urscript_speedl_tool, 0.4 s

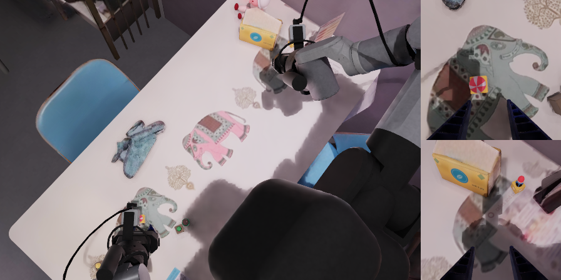R 238 971 548, -4 79 62, 100 0 7, 40. L -198 1058 54, 0 84 54, 100 0 0, 43. Camera 1115, 0 96 29, 100 0 0

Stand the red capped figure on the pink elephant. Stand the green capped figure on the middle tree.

speedl(in_tool([0.044, 0.056, 0.111, -0.20, 0.13, 0.24]), a=5) # right
rq_move(175) # right
speedl(in_tool([-0.005, 0.109, -0.063, -0.20, -0.16, 0.40]), a=5) # left
rq_move(175) # left
